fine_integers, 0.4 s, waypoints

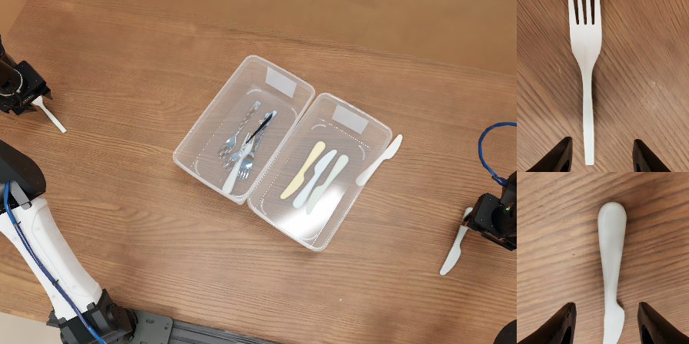R 334 -418 62, -1 1 -100, -34 -94 -1, 42. L 426 578 62, 13 7 -99, 82 -57 7, 40. Camera 148 2 748, 29 6 -95, 20 -98 0
33358,-41826,6152,-30830,5450,173,4153,42570,57806,6240,-27719,-14587,-2399,4033

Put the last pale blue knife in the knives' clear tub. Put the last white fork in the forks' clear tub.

33331,-42058,4836,-30790,5455,104,4188,42502,59843,5865,-27493,-14653,-2852,4232
